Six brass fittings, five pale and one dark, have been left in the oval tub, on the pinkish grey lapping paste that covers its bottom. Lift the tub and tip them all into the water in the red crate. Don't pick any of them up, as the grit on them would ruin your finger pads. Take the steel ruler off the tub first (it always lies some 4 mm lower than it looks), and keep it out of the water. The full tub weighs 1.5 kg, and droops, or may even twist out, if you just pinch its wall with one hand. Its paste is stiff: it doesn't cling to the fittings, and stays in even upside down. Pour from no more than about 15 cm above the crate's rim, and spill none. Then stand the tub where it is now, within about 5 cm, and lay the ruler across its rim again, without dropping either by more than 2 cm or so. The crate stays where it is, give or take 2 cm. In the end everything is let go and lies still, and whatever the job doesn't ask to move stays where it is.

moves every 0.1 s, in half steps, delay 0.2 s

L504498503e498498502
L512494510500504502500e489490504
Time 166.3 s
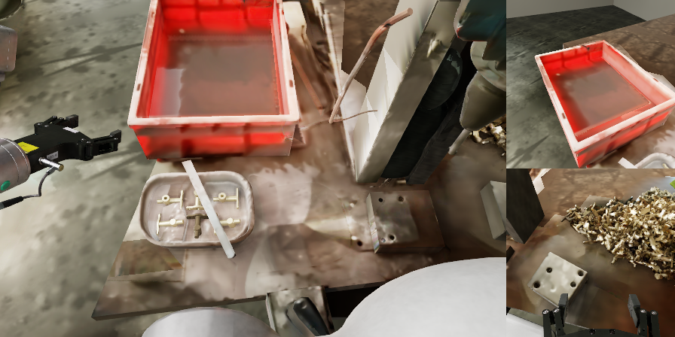C558 R661623320471559576594501535070e650596198 L444620344533556576592497462069e445625233

L527488519499510504500e476480510
L538484527499514508500e467468514
L549484531498516510500e460458519
L561486532496518509500e455448524
L570492529492518511500e450436527
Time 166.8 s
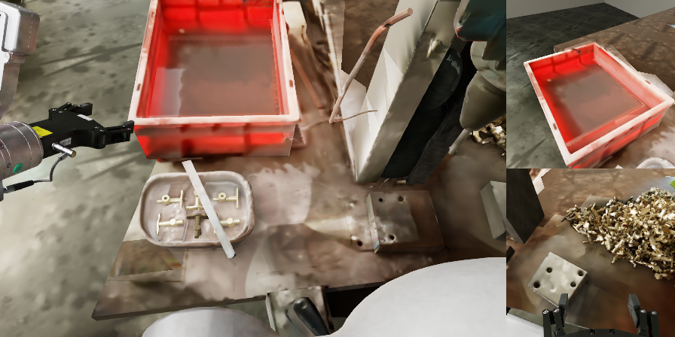C558 R661623320471559576594501535070e650596198 L450617349537557574590500455069e440620236

L573502526490520512500e449424533
L574514518485520516500e452416538
L570528509481516517500e456408541
L562540497478514520500e462400542
L548554484474512522500e472394544
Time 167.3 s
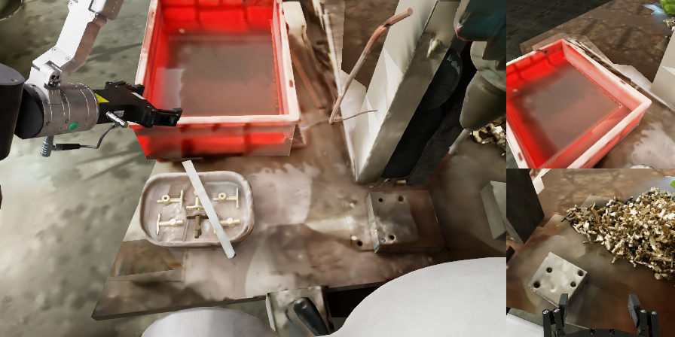C558 R661623320471559576594501535070e650596198 L468618355542567561581502442069e428602244

L533564474469508523500e479392545
L513570464467502526500e490390545
L494568456468500531500e500392545
L479570447468498533500e508394542
L459554446469494533500e515400537
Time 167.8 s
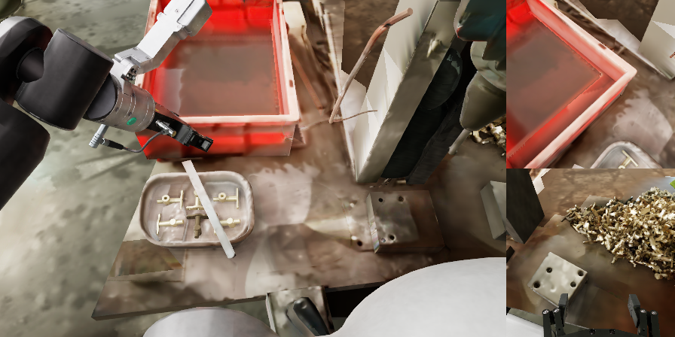C558 R661623320471559576594501535070e650596198 L477632350531587540577502437069e423576254

L447544445471492533500e522408535
L441536446475490534500e527418531
L438528448478490532500e527428527
L443518455481492527500e527438521
L450510462486492522500e523450517
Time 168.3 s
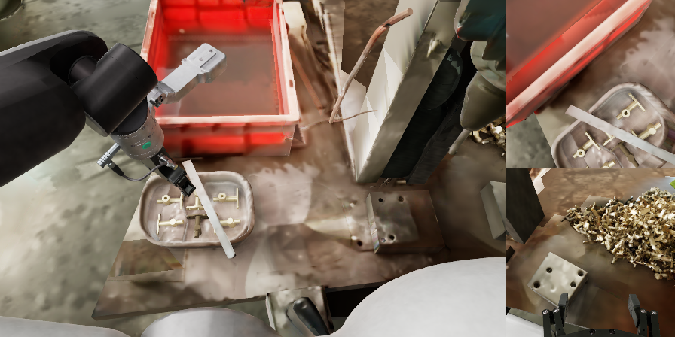C558 R661623320471559576594501535070e650596198 L466645336502599517581508442069e427553263

L461506470490494519500e518464511
L477500483494496511500e511480506
L491500492e506492503
L496502497
hold
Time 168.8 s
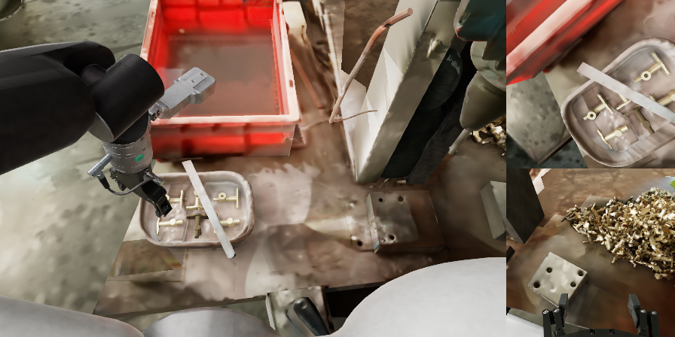C558 R661623320471559576594501535070e650596198 L457647329487599507582515445069e431543266

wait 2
L498500502e499502496
L495500505504496499500e496504489
L492500513511492496500e492508478
L489500516516488493500e487512469
L488500520518482489500e487518463
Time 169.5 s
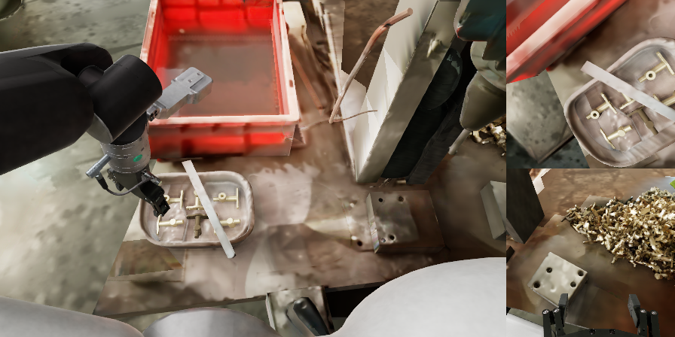C558 R661623320471559576594501535070e650596198 L456647329487599508584516447069e431544265

L487502524523478488500e483524460
L489502528525476486500e481532458
L495504530525474484500e481542458
L498506534528470483500e481550462
L506508536528468481500e482556466
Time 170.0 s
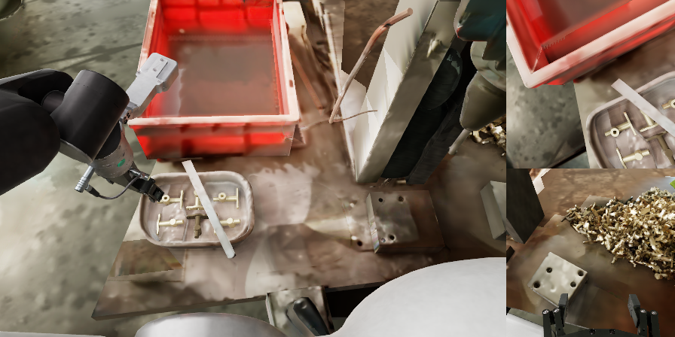C558 R661623320471559576594501535070e650596198 L452648336493597525593516467069e427550256

L513508537526468480500e484562475
L523510539524468480500e486566485
L534512539520468479500e488566498
L542514534516470479500e490566508
L549516531513474482500e495564517
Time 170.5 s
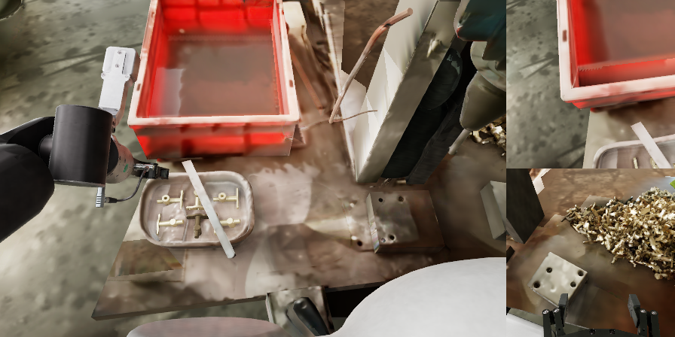C558 R661623320471559576594501535070e650596198 L453651345496589545600504500069e423564250

L556514529509476483500e497558530
L561512523505478485500e499550538
L558512517502480490500e501540547
L557512509497484493500e505530552
L554506504496486497500e506518554
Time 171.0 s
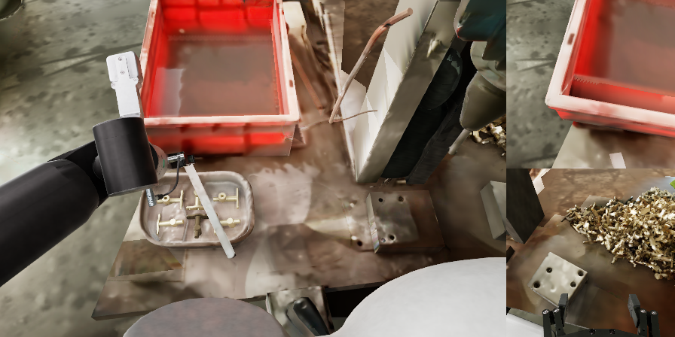C558 R661623320471559576594501535070e650596198 L464656351495586551596490526069e422578256

L544500502496488501500e508508554
L538500495493490503500e509502552
L528498493495490505500e510496547
L520498491495492507500e510492543
L512496490495494507500e510488536
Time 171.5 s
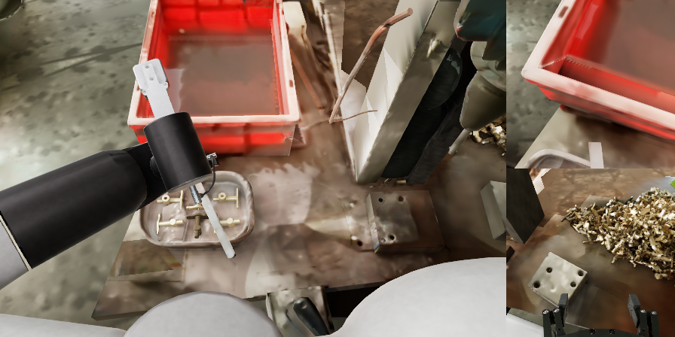C558 R661623320471559576594501535070e650596198 L473659349488589544591492540069e424582268

L507494493497496508500e507488528
L505494495497498508500e506490521
L505496497e504494513
L504496501e501496504
L504498503
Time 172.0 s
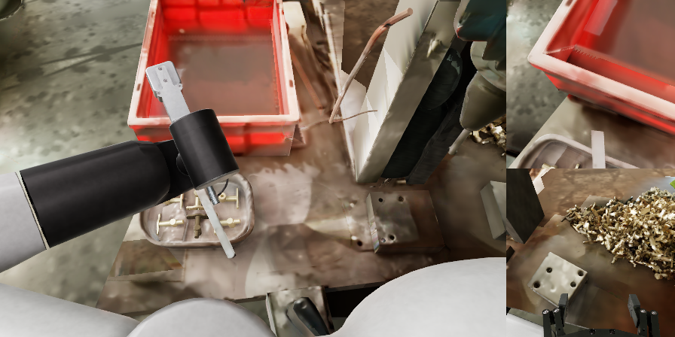C558 R661623320471559576594501535070e650596198 L475659346480590539589500546069e426580276

L504498503
L504498503
L504498503
L504498501
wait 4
L502506500500500500460
L502512500500500500460
L498512498500500500472
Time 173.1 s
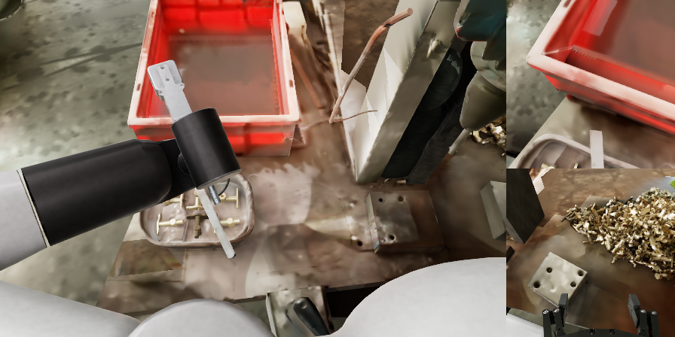C558 R661623320471559576594501535070e650596198 L475659346480590539589500545064e426579276

L498512498500500500490
L498512498
L496514497
L498512498
L498512498
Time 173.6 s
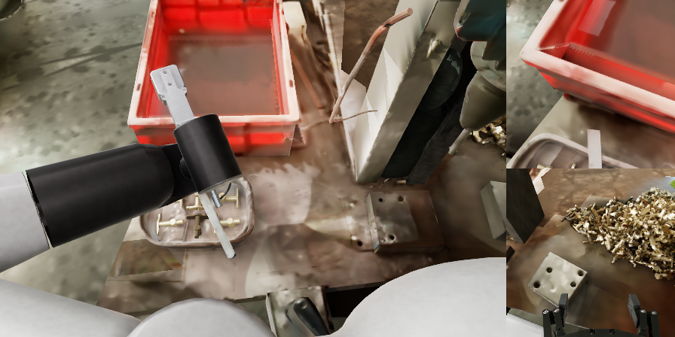C558 R661623320471559576594501535070e650596198 L476661346481590540589500545030e426580277

L498512500
L498510500
L498508498
L498510498
L498512498
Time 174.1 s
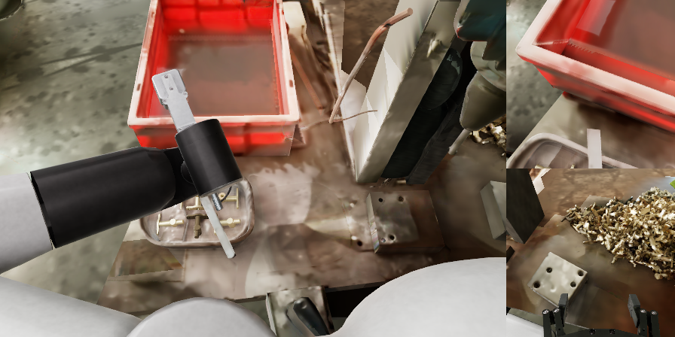C558 R661623320471559576594501535070e650596198 L476663346481590540589500545030e427580278

L498512498
L498512500
L498512500
L498510498
L498508498
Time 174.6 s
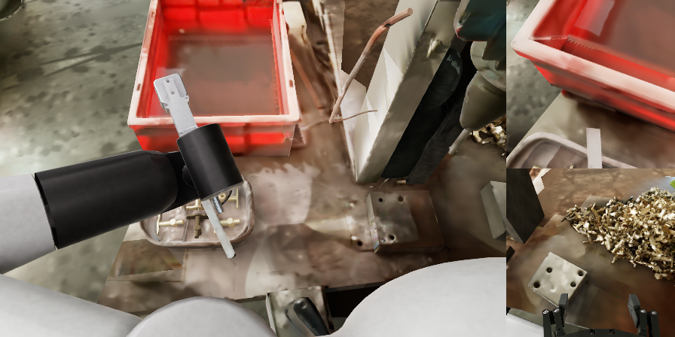C558 R661623320471559576594501535070e650596198 L476665346481590540589500545030e427581278

L498506500
L496504499
L496502499
L496502497
L496502497
L496502499
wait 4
L500500500500500500469
L500500500500502500469
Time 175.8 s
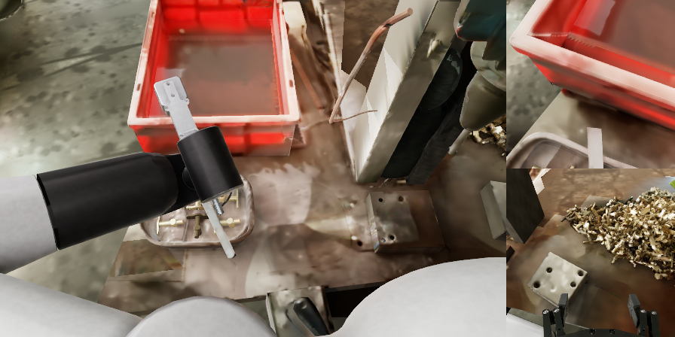C558 R661623320471559576594501535070e650596198 L476667346480590539589500545030e427581279

L500500500500500500481
L500500500500500500485
L502500498500500500485
L502500500500500500485
hold
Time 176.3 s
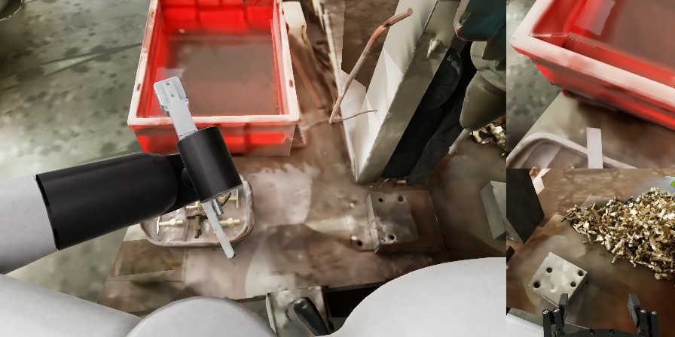C558 R661623320471559576594501535070e650596198 L476667346480590540589500545016e427581278

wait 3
L500490500
L500480500
L516464503500504500490
L531456506502508500490
L539470509502510498490
L535488507502510498490
L532494504502510500490
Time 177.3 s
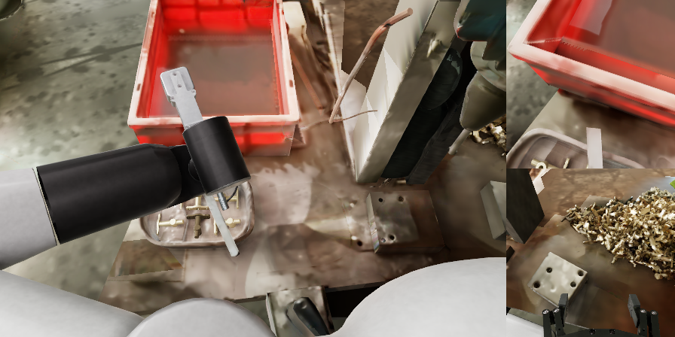C558 R661623320471559576594501535070e650596198 L480661345481590539591501542016e427580280

L532496504502508500490
L524496502
L524498502500506500490
L528498503500508500490
L530498503500508500490
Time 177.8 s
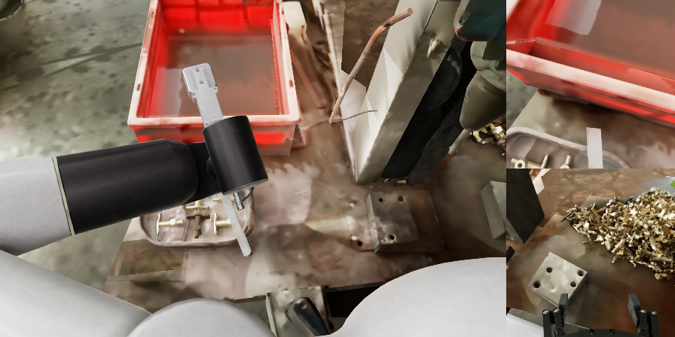C558 R661623320471559576594501535070e650596198 L487660346484590541593500536016e430580284

L530498503500508498490e512488523
L522498502502506498490e509486518
L521494506502506500490
L530496503500508500490
L532496504502508500490
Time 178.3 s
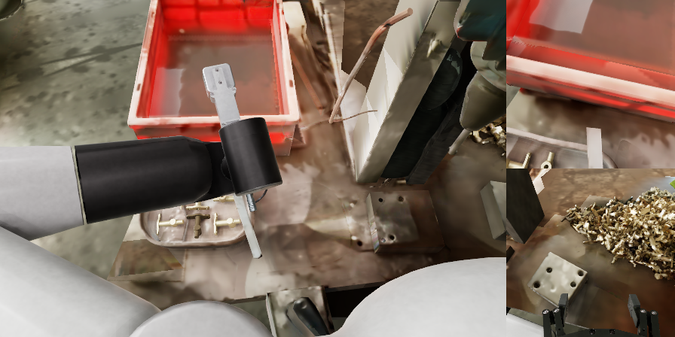C558 R661623320471559576594501535070e650596198 L493660346487590541595500530016e432579289

L530496505502508500490
L522496504500506500490
L522498502500506500490
L528498505502506498490
L532496504502508498490
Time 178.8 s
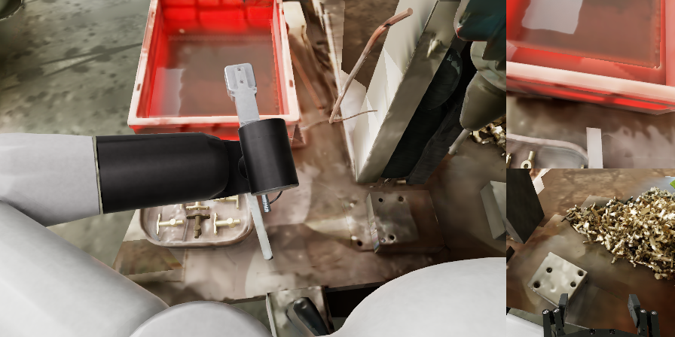C558 R661623320471559576594501535070e650596198 L500660346489590542597501524016e435579294

L532498504500508500490e518490524
L524498504e514488521
L523498506502506500490
L526500505502508498490
L530502503502508498490
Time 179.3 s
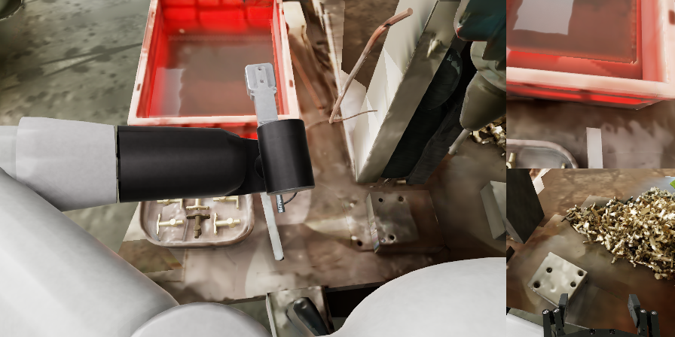C558 R661623320471559576594501535070e650596198 L506660346491590542598501518016e439579299

L530504502500508500490
L522504500
L518512501500504500490
L518518501
L520522500500504500490
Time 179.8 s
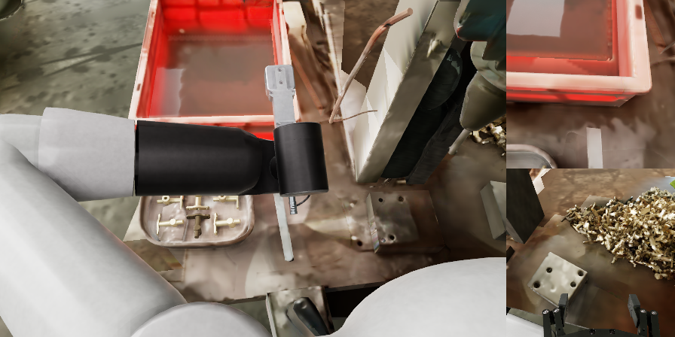C558 R661623320471559576594501535070e650596198 L513661347494590543599500512016e442579303

L520522502500506500490e516498515
L514516501e512496512
L506512503
L504516503
L504520501
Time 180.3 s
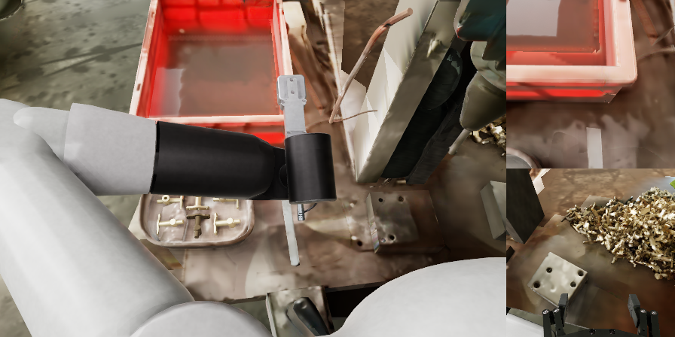C558 R661623320471559576594501535070e650596198 L517666347495590543600501509016e446581306

L504518501500502498490
L502516500
L500516500
L500514502
L502512500
